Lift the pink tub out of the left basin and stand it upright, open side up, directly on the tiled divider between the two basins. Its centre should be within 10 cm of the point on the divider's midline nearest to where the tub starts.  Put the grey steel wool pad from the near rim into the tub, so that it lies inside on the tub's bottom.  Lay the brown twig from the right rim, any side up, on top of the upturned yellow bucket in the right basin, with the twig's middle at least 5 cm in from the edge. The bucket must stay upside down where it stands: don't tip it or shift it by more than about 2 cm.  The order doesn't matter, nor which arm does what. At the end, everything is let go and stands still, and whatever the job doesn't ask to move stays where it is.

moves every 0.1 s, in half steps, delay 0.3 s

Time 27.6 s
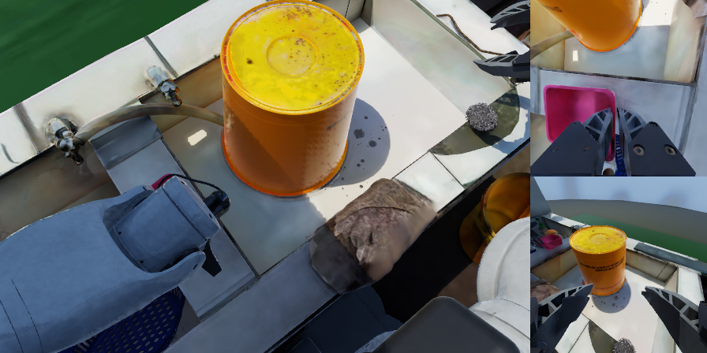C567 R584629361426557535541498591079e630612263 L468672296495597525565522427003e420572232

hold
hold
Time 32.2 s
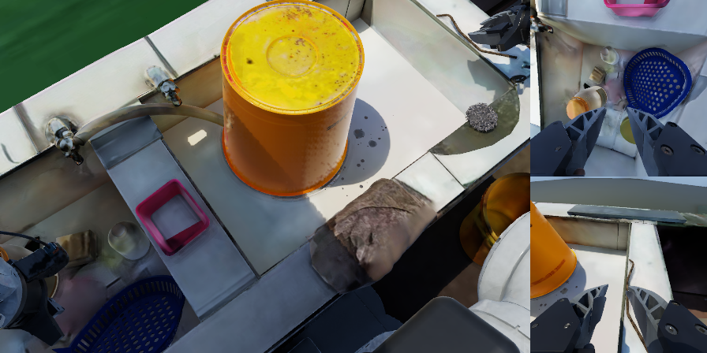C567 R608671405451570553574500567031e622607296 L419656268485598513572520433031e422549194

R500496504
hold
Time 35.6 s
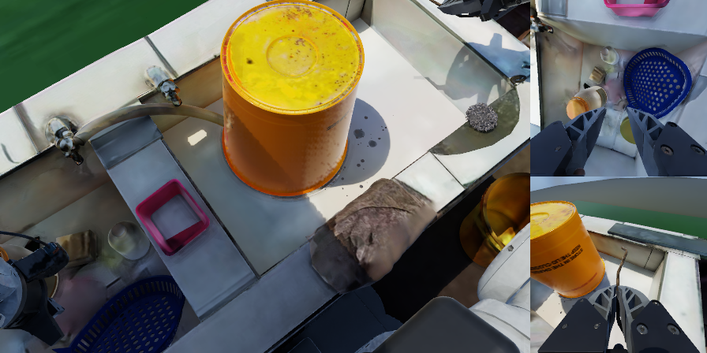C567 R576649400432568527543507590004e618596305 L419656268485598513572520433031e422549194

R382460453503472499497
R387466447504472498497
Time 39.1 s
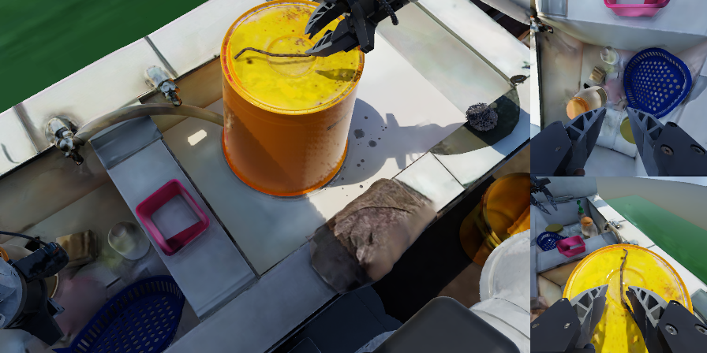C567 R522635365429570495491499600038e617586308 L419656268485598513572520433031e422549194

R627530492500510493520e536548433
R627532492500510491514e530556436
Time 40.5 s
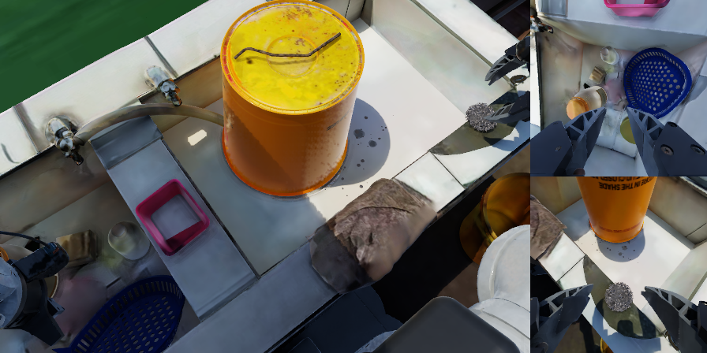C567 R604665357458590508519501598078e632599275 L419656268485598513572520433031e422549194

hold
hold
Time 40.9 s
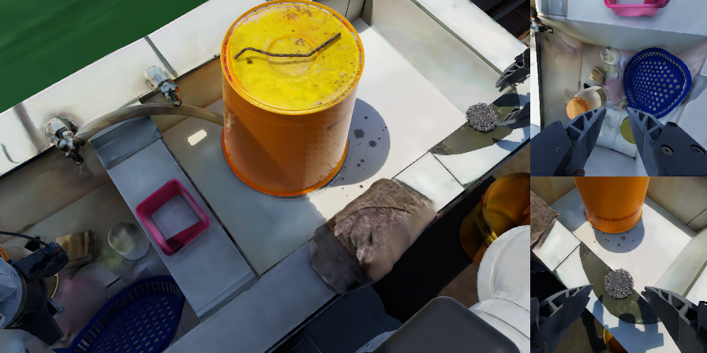C567 R608668357460591508521500598078e632599274 L419656268485598513572520433031e422549194

R499514502
R495528504
R488536505
R484536504
R485532503499498502493
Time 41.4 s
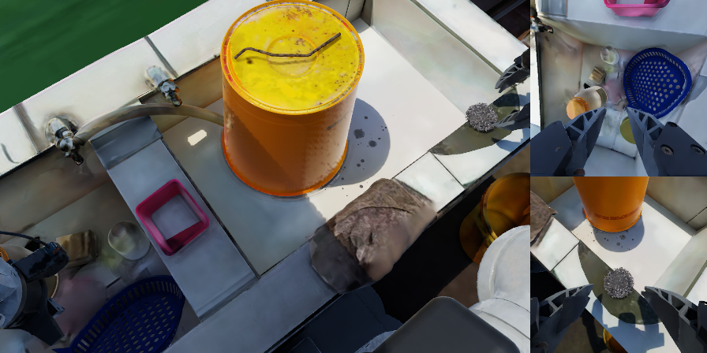C567 R608671357461592509522500598078e632599274 L419656268485598513572520433031e422549194

R485530503499498502493
R491516504500500500495
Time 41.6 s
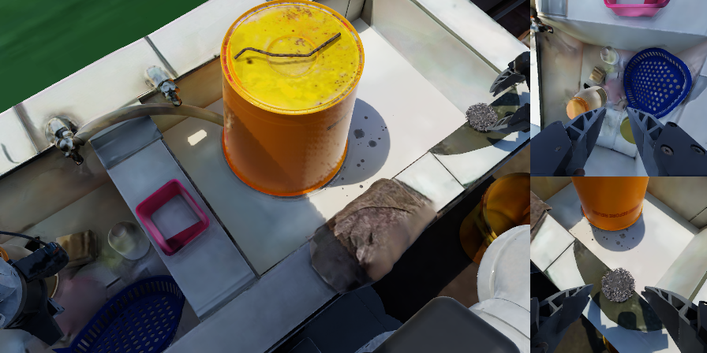C567 R606674357461592509522500598078e632600275 L419656268485598513572520433031e422549194

R495504501
R496498502
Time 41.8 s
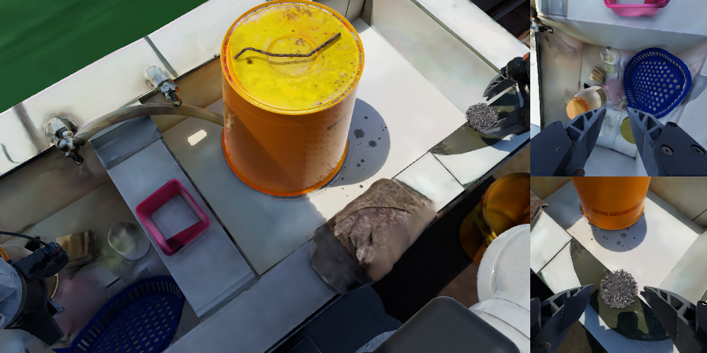C567 R605678358461592508521501598072e631600276 L419656268485598513572520433031e422549194

hold
hold
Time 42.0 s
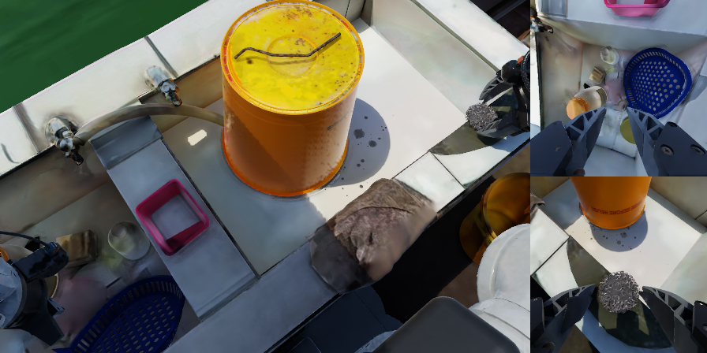C567 R605678358461592508522501598071e631600276 L419656268485598513572520433031e422549194

hold
R499498502502500501460
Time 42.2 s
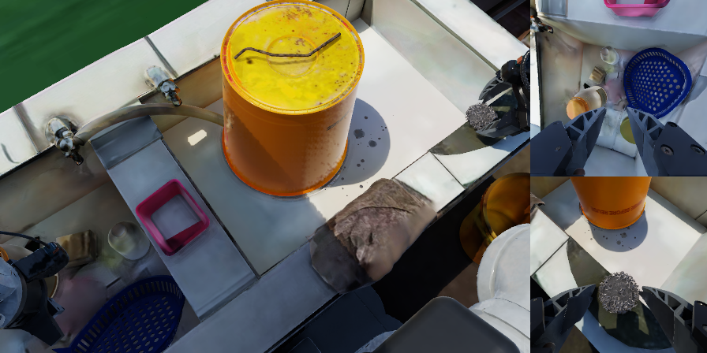C567 R605678358461592508522501598071e631600276 L419656268485598513572520433031e422549194

R499500502502500501460
R500500500500500500460
R500500500500500500461
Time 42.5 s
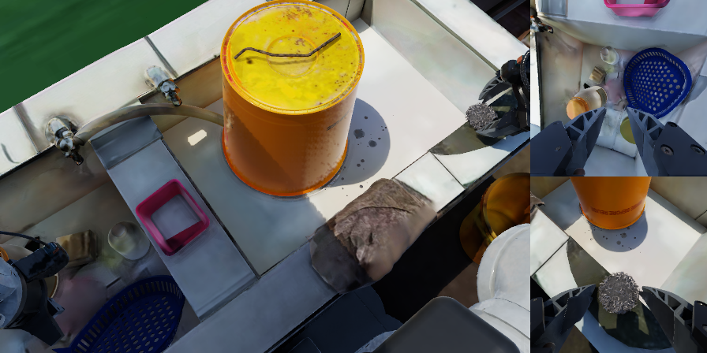C567 R605678358461592508522501598064e631600276 L419656268485598513572520433031e422549194

R501500498500500500462
R501500498500500500462
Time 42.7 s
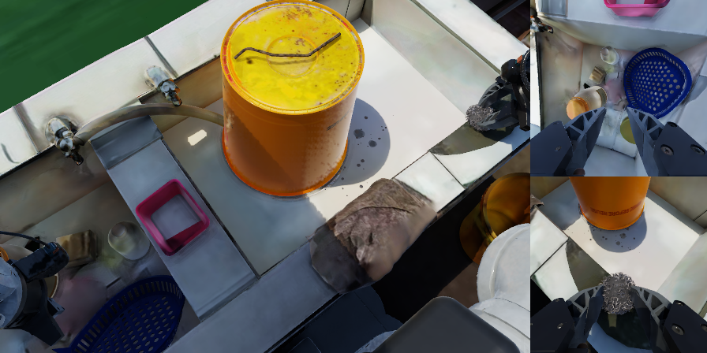C567 R605678358461591509522500598039e631600276 L419656268485598513572520433031e422549194

R498476496502494501490
R494452494504488500490
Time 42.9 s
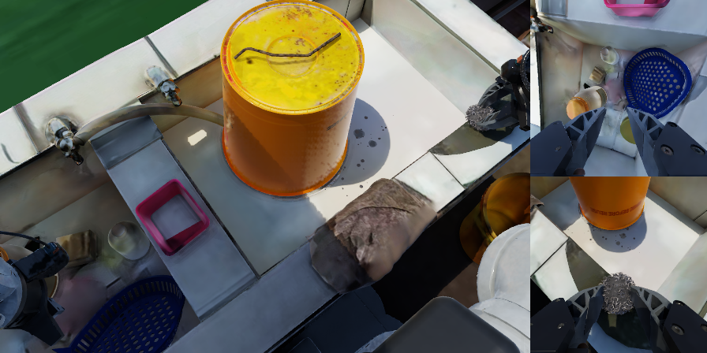C567 R604678358461591509522500598039e631600276 L419656268485598513572520433031e422549194

R478420490511480501490
R462400483512474502490
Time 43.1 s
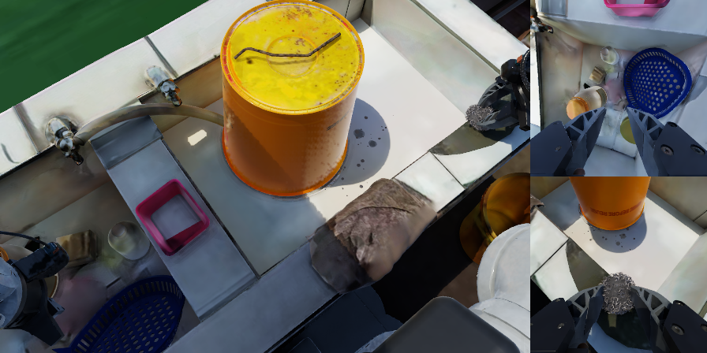C567 R604676358460591508520500598039e632600276 L419656268485598513572520433031e422549194

R428412473512470502490
R401436464513470501490
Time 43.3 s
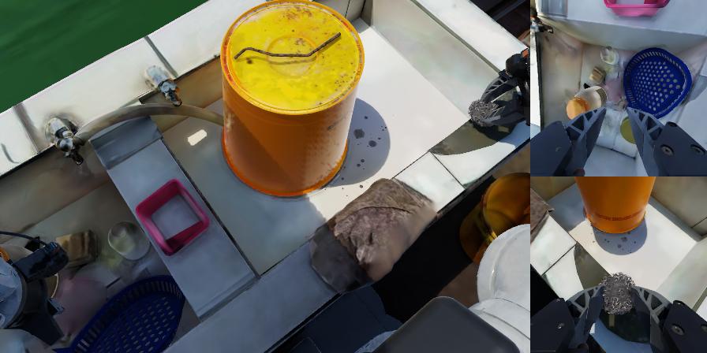C567 R602669357459591508514497599039e632599274 L419656268485598513572520433031e422549194

R385456455509470500490
R379466454507472500490e497514505
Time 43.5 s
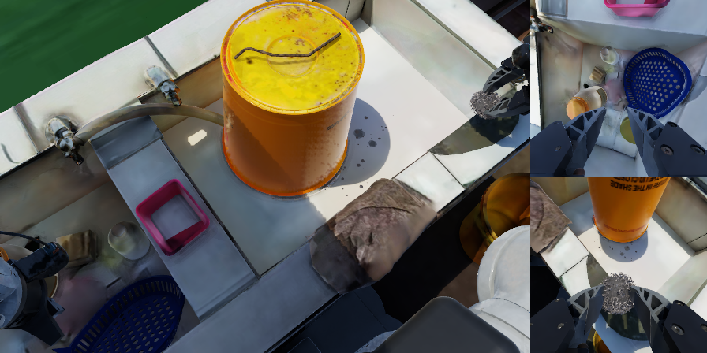C567 R596659355457590509504492600039e632599271 L419656268485598513572520433031e422549194

R376470455504472500490e495512520
R372470454504470500490
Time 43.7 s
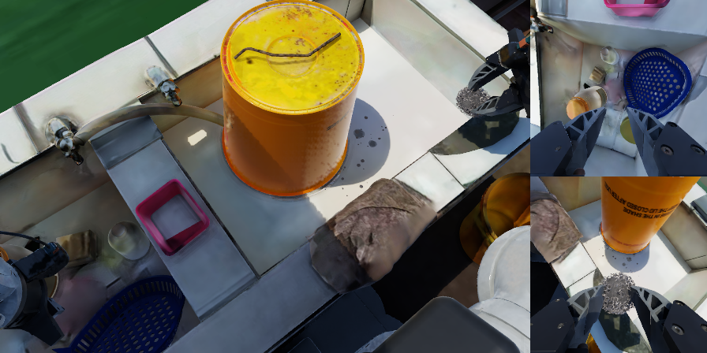C567 R584654350457590507493489599039e633599271 L419656268485598513572520433031e422549194

R373474453504472500490
R374478451504472498490
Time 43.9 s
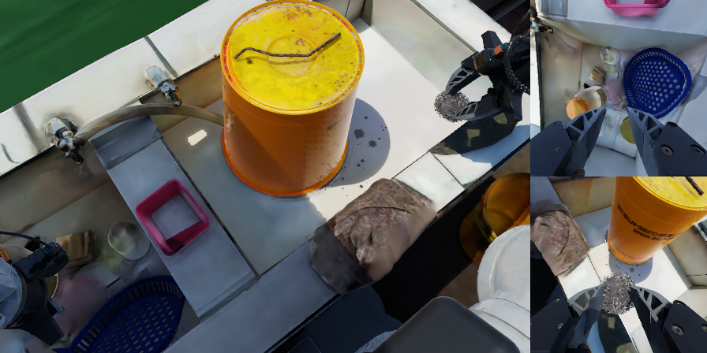C567 R575652347456590506487487598039e632600271 L419656268485598513572520433031e422549194

R376486447502472497490
R375490445501472498490
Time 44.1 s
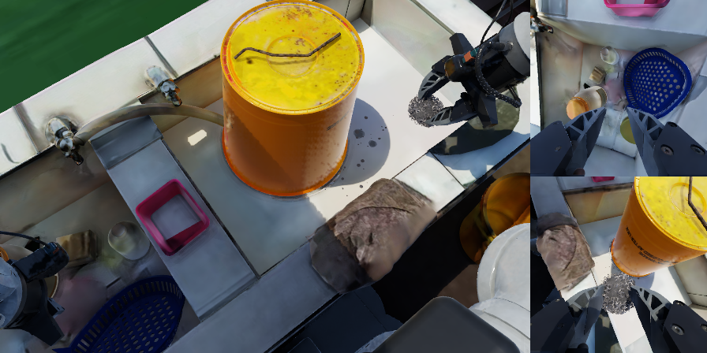C567 R559649341456590502475485596039e631599277 L419656268485598513572520433031e422549194

R377496441497474498490
R379500442493474496490
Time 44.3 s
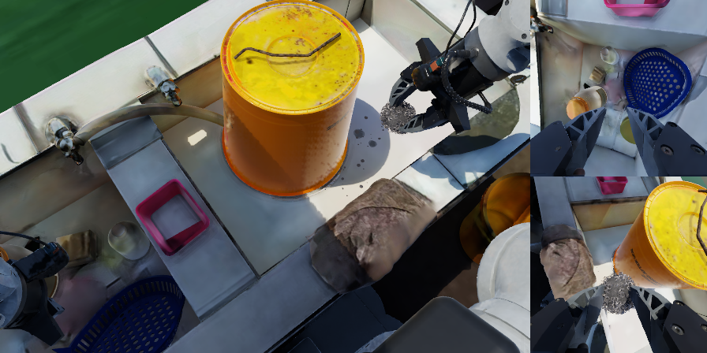C567 R549647338457590500469485594039e630598282 L419656268485598513572520433031e422549194

R380506440490474497490
R381510441489474499490
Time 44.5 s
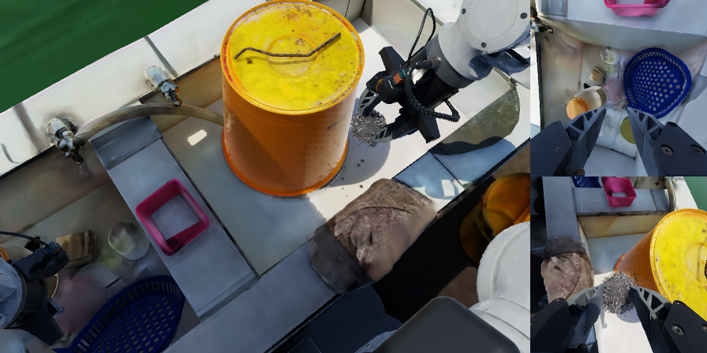C567 R536646332457590496461485591039e627595290 L419656268485598513572520433031e422549194

R384516441488474498490
R387520440489474496490
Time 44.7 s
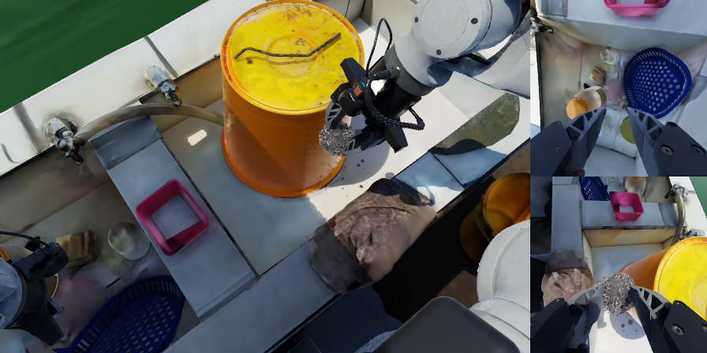C567 R520646325458590488451489587039e619588304 L419656268485598513572520433031e422549194

R385522439490476497490
R384522441490476497490
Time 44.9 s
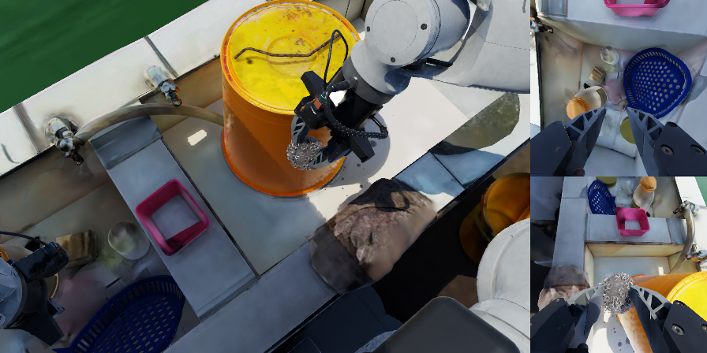C567 R508647319459589480444492582039e610582314 L419656268485598513572520433031e422549194

R382530449492478498490e350466553
R380540457497480498490e344472535
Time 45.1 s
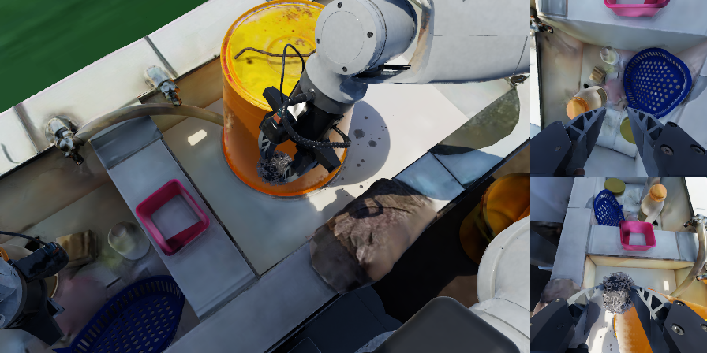C567 R499648314461589476439495579039e600579321 L419656268485598513572520433031e422549194

R390550471503490495490
R394556476504500493490
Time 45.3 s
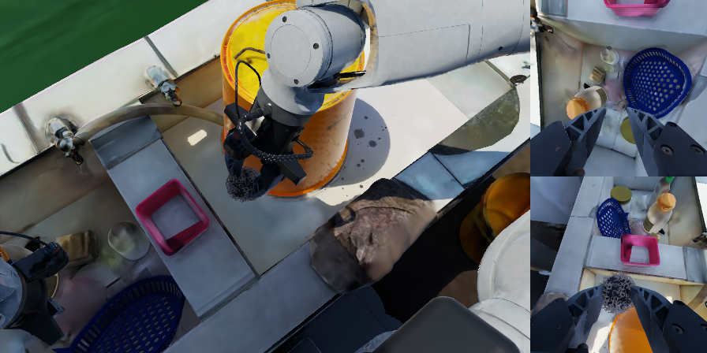C567 R487650309464588469433498574039e586576327 L419656268485598513572520433031e422549194

R420548482502504492490
R441536487501502494490e416488489
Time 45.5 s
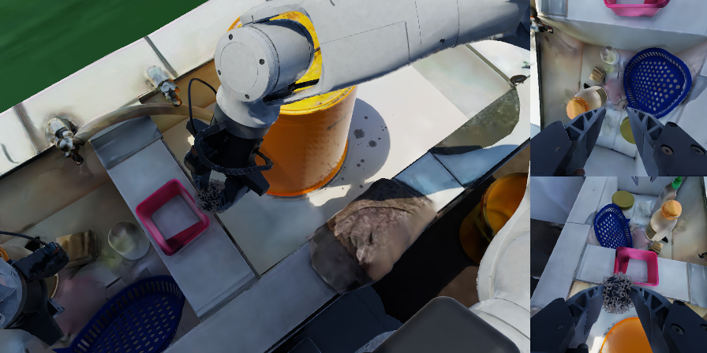C567 R475654305466588467429498570039e571573330 L419656268485598513572520433031e422549194

R471518495e453480489
R493506505
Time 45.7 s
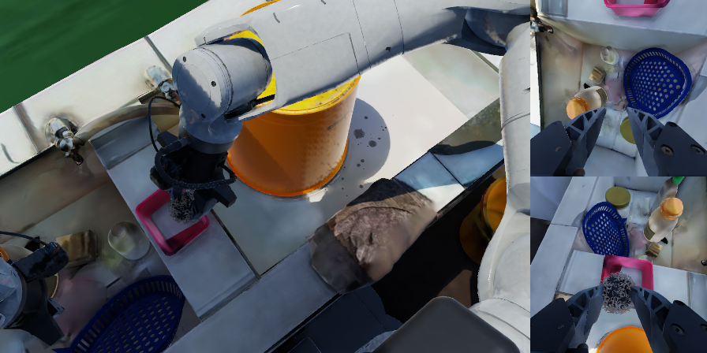C567 R463661303469590469429500571039e557574331 L419656268485598513572520433031e422549194

hold
hold
